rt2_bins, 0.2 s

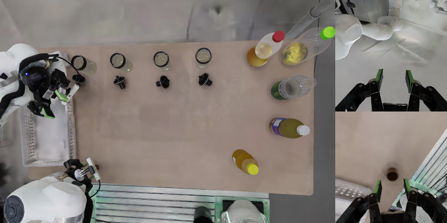R 221 220 67, -1 0 -100, -87 -50 1, 49. L 469 162 341, -58 -69 43, 76 -65 0, 50. Camera 449 -206 852, 1 14 -99, 0 -99 -14

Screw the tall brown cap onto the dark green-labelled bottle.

0 127 127 108 128 127 128 101 128 128 128 128 128 128 102
